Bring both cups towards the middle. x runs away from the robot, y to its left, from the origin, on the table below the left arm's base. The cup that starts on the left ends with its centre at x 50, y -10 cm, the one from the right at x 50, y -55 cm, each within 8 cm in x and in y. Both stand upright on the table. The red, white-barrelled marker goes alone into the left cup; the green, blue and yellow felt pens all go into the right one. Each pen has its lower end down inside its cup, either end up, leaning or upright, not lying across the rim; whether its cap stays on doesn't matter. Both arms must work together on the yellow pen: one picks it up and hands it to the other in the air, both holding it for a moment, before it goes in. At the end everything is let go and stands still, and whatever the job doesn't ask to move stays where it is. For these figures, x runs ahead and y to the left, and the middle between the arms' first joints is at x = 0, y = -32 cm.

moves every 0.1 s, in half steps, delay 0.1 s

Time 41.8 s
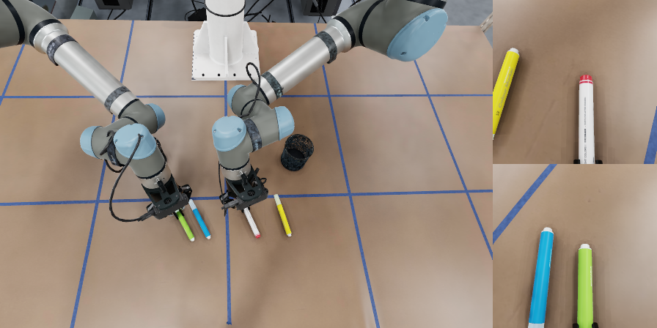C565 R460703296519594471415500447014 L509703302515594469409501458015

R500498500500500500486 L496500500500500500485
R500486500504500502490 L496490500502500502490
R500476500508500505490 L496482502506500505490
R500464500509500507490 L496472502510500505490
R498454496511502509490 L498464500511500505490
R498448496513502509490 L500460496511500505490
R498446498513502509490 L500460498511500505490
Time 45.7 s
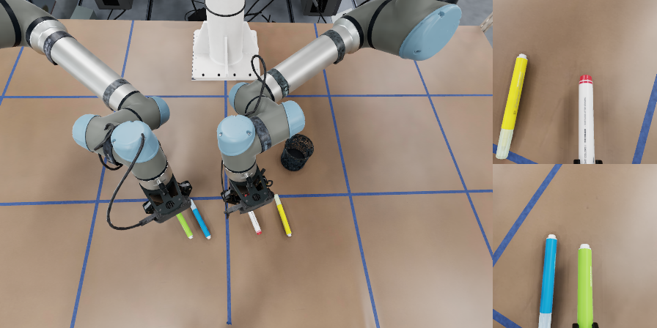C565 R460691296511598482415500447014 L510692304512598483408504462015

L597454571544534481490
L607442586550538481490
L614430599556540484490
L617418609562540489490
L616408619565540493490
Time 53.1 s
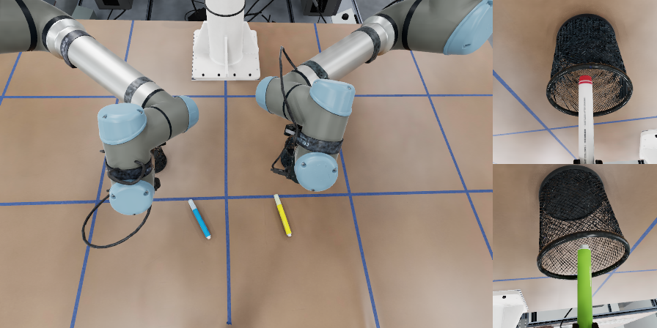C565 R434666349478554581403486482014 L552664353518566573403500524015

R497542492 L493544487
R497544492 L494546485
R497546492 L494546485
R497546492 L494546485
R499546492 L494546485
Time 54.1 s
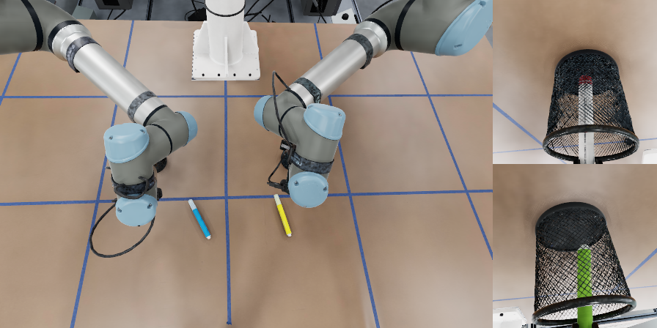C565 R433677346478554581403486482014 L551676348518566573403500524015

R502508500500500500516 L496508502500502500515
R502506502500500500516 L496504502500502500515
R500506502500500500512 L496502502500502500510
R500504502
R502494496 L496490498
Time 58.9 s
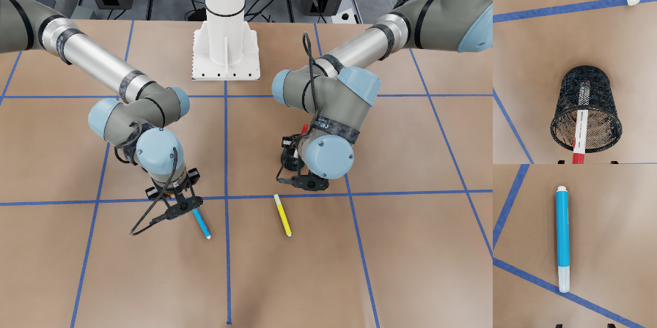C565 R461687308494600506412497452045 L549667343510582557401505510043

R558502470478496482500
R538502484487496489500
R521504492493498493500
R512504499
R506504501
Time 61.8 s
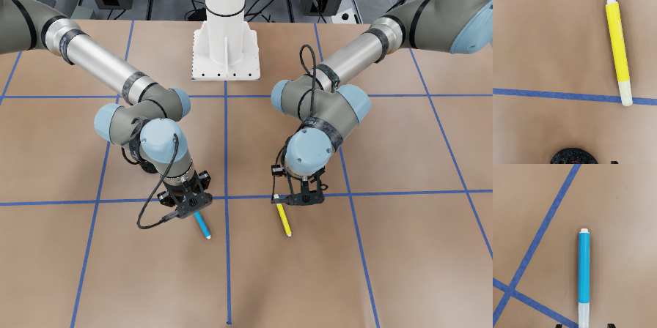C565 R469687303504600494413500450045 L543683322512597522401514493043

L443538411446466516500
L451526428456472517500
L463518448468478515500
L475512467481486510500
L488508481489492505500
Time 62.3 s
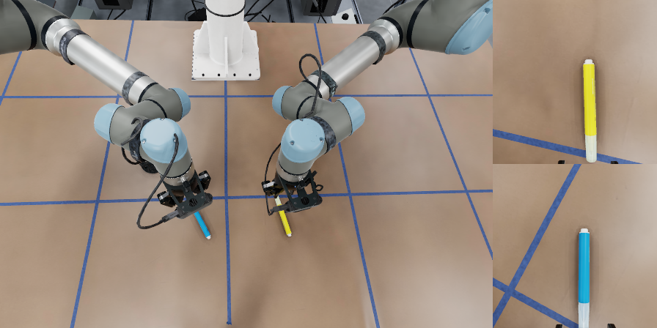C565 R469687303504600494413500450045 L535688309504600497403503475043

L495506491494496501500
L498504496
hold
hold
hold
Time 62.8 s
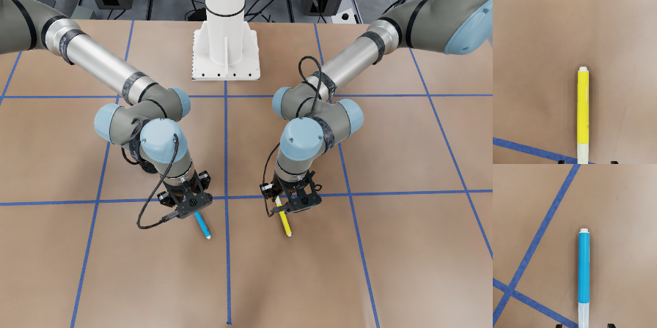C565 R469687303504600494413500450045 L534689307502600493404500473043

hold
R502512496492500495500 L502510496492500499500
R505524492485500492500 L503518492484500496500
R505534489477500487500 L505528489477500493500
R507536489475500487500 L505528489475500493500
R507538489473500485500 L503532486471500493500
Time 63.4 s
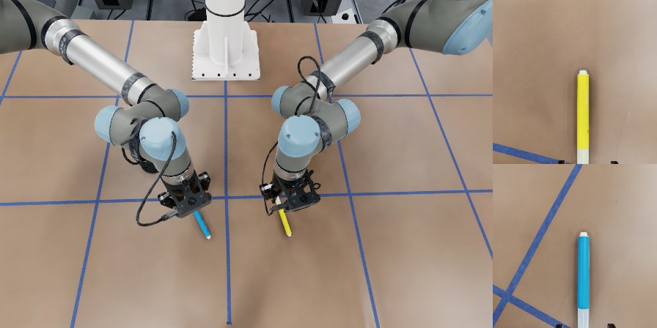C565 R470689302506599489413500450045 L534690306504599488404500473043

R507540489472500483500 L503532486469500491500
R507544489470500483500 L504534484467500490500
R507540489474500483500 L503532486469500491500
R505542489479500488500 L503534486477500493500
R507542489487500493500 L505536487484500496500
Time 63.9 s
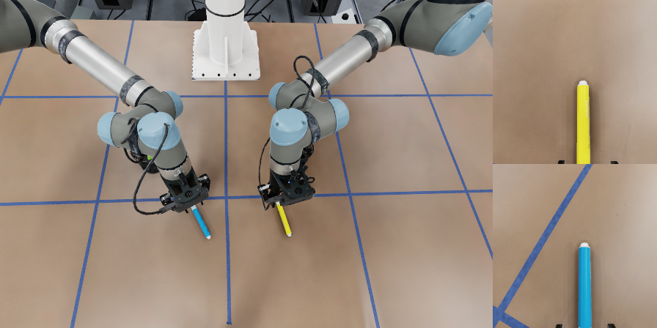C565 R471695300515596474413500450045 L535695304508596472404500473043

R505542489492500495500 L505538487492500497500
R505536490 L507534489
R507528493 L505528490
R509520495 L501520492
R507514495 L501516494
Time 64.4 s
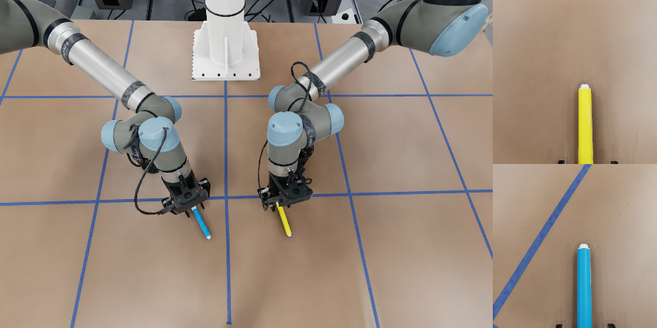C565 R471701299517594470413500450045 L536700302510594467404501473043

R506512497 L500512496
R504508498500500500460 L500508496500500502460
R504504498500500500460 L498506498500500502460
R504502500500500500460 L498502498500500500460
hold
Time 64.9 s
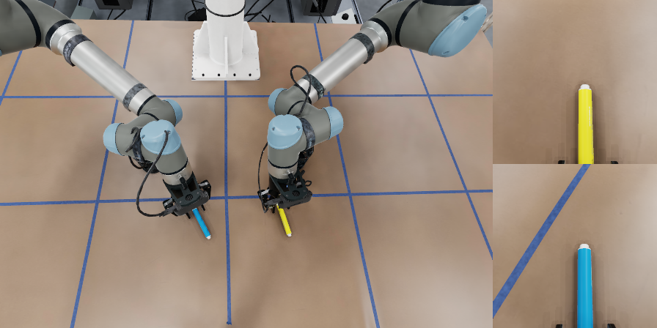C565 R472703298517594470413500450039 L536702302510594467404500473037

R504500500500500500467 L500500500500500500469
R504500500500500500482 L500500500500500500483
R504500500500500500486 L500500500500500500485
R502500500500500500486 L500500500500500500485
R502488500504500502486 L500488500504500500485
R502476502510500505490 L500476500510500503490
R502464502513500507490 L500466502514500503490
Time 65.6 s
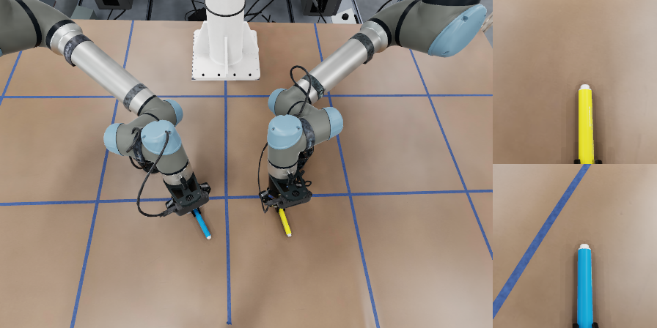C565 R472703298517594471413500450014 L536702302509594468404500473014

R500452500515500508490 L500454498515500506490
R500448498515500510490 L500450498517500506490
R500448498515500510490 L500448498517500506490
R500458498511500507490 L500458498514500503490
R500470498508500505490 L500470496510500503490
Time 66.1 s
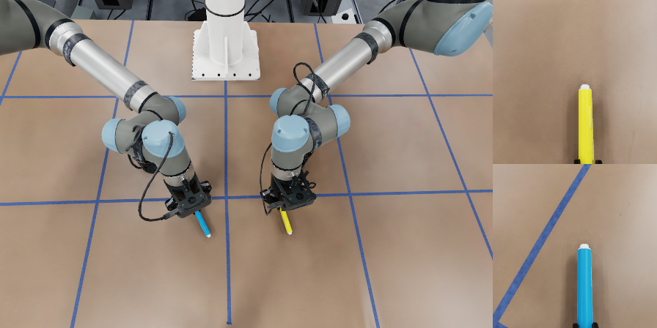C565 R472697299512597478413500450014 L536696302507597476404500473014

R500480498 L500480496
R500488498 L500488496
R500490498 L500492496
R500494498 L500494496
R500496498 L500494496
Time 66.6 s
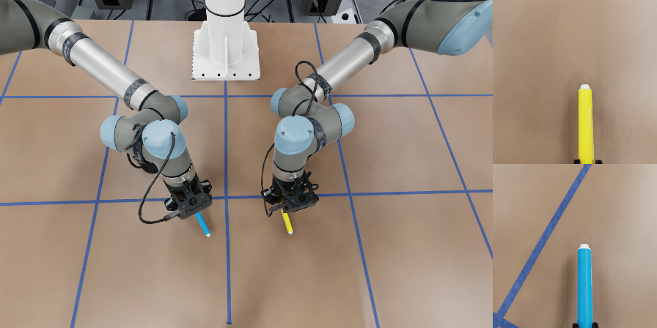C565 R472695299511597480413500450014 L536694302506597479404500473014

L500496498
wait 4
R498500500
R491498505504500502490
R481494510507498509490
R466490520512498515490
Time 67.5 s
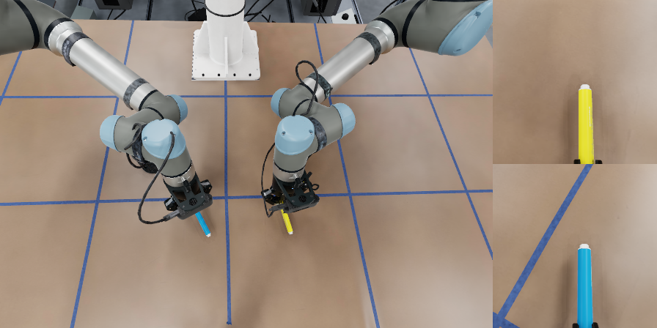C565 R472694298511598481413500450014 L536694302506598479404500473014

R452484531518496520490
R439474542523496525490
R428466553529496529490
R414456565533496532490
R405446576537496534490
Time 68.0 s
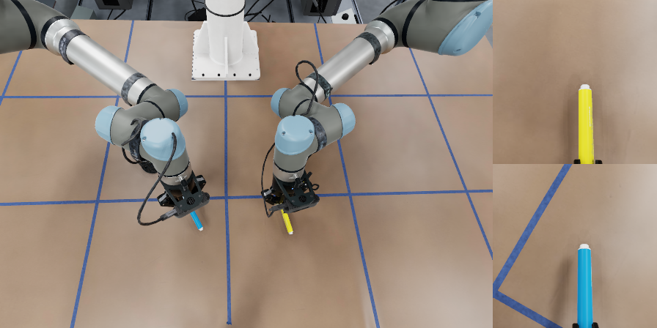C565 R465691303501600490415495448014 L536694302506597479404500473014

R400436588541498535490
R397426597545500533490
R396416607547500531490
R397406616549502529490
R400400620549504527490
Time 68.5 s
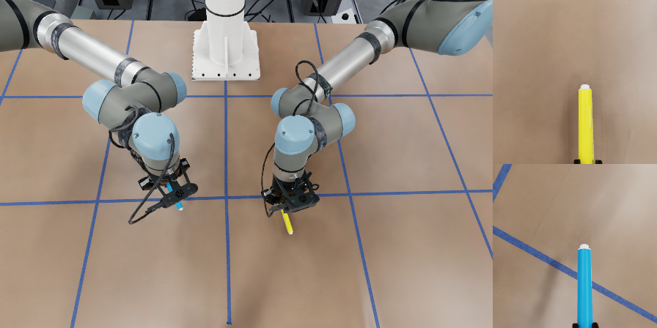C565 R451681316483598511417492446014 L536694302506597479404500473014

R404396622548506523490
R412394623546508521490
R421396620544510517490
R429400613541510514490
R441408602535510512490
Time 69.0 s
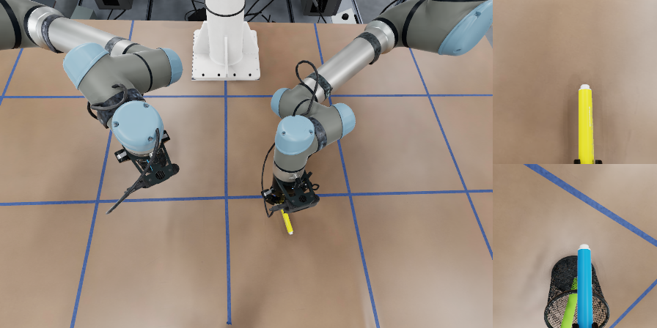C565 R437665334472590535416495446014 L536694302506597479404500473014

R450420589529510509490
R462434572523508507490
R472452553518506504490
R480470534512504503490
R488484521508502503490
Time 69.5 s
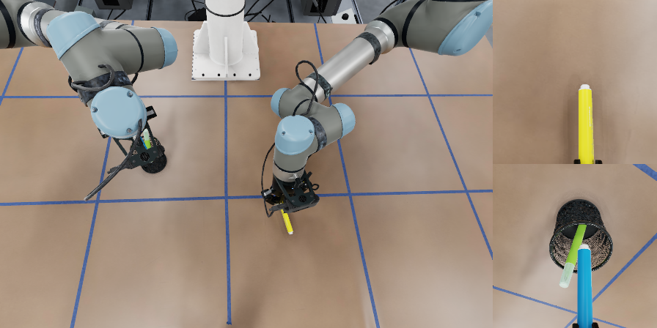C565 R431653346470582548414499449014 L536694302506597479404500473014

R493492511
R495498506
R498498504
hold
hold
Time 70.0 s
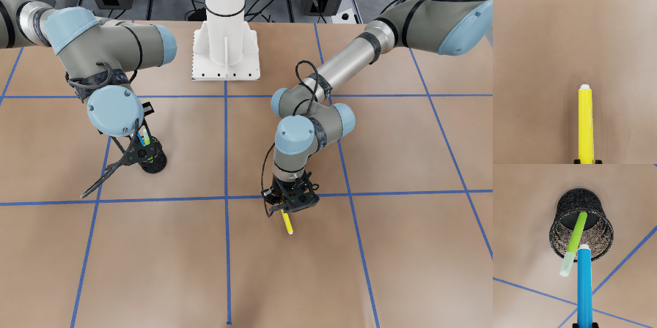C565 R430652348470581551414499450014 L536694302506597479404500473014

R498506504506500503490 L490494501498512502490
R497514506511500505490 L480488502493524505490
R495520506517500510490 L472482503491534507490
R495524508521500512490 L465478504489542509490
R497526510523500513490 L463476506489546511490
R497528512523500513490 L463476508489548511490
R497528512525500513490 L463476510489548511490
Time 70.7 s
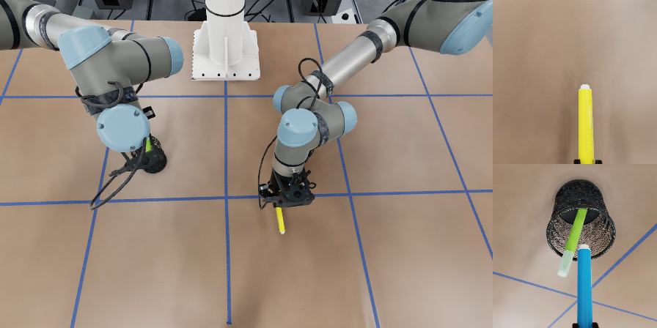C565 R429654348467575557413499450014 L532691302498597474401496490014

R497528512525500515490 L462476512489550511490
R499532506519500512490 L462474514489550511490
R502534500513500507490 L462474516489550511490
R504538496508500505490 L464474518489550513490
R507540493 L464474518489548513490
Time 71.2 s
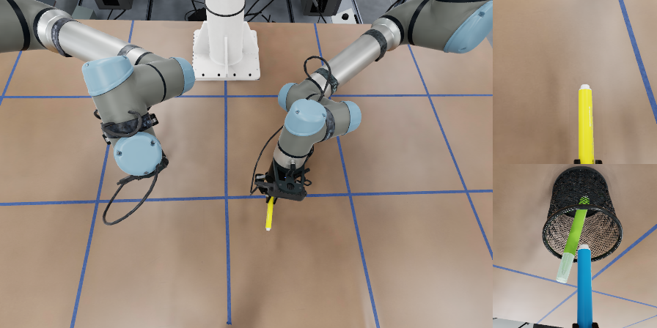C565 R429659349462567564413499450014 L526688304486595471402490516014

R509542491 L464474518489548513490
R509542491 L466474520489548511490
R509542491 L466474520487550511490
R509542491 L468474521487550511490
R509542491 L468474521487550511490
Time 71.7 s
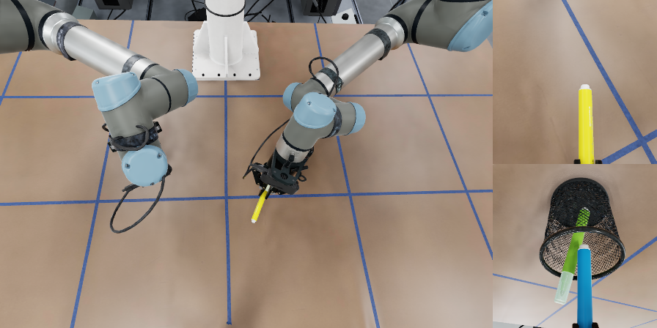C565 R429664347462566565413499450014 L521684307472592471410486541014

R509544489 L468474521489550511490
R509544489 L470472521489548513490
R509544489 L472474521489548513490
R511544491 L474474521489548511490
R511542491 L474476521487548511490
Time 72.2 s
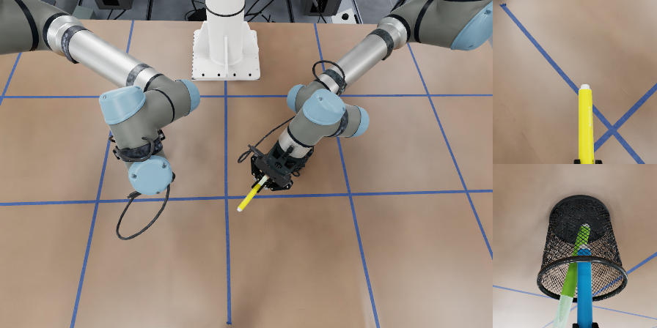C565 R430671345462566565413499450014 L515681311459588475424483563014

R511542491 L473476523487548511490
R509542491 L473476523487548511490
R509536493 L473476523489548511490
R507530495 L473476523489550511490
R506522499500500500516 L471474523489550513490
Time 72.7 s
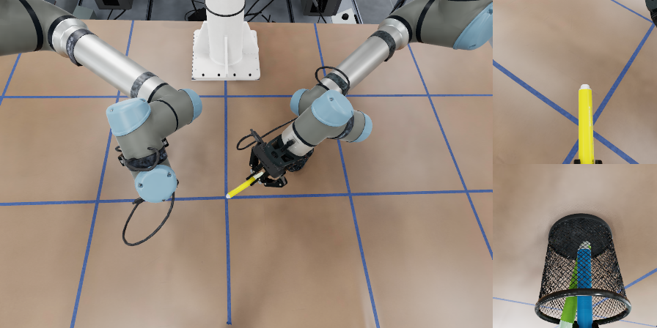C565 R432677343462566565413499450014 L511677316448583482446484583014

R504516500500500500516 L471472525489550513490
R504510502500500500516 L471472525487550513490
R502506502500500500516 L471472525487548513490
R502504502500500500512 L471474523487548511490
R502504502 L471474523487548511490
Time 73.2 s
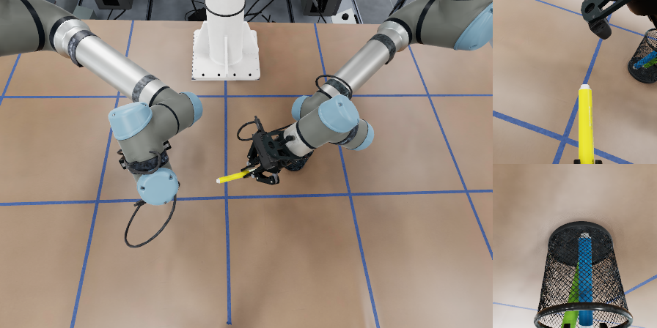C565 R432678343462566565413499450030 L507674319440579491468486594014

R502504504 L478480516491536509490
R504494500 L478480516491534509490
R504486496 L480482514491532507490
R507482495 L482482514493530507490
R507478491 L483482512493530507490
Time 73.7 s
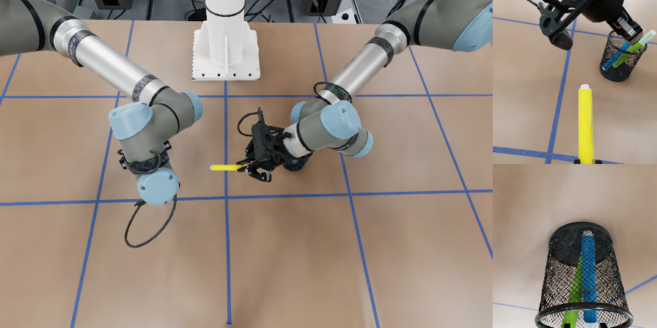C565 R432678343462566565413499450030 L503672323435576500488490599014

R505476489 L483484512493528507490
R505476490 L483484510493528507490
R505478490 L485486508493524505490
R503480492498496496515 L485486508493522505490
R503482492495494493515 L487486507493520505490
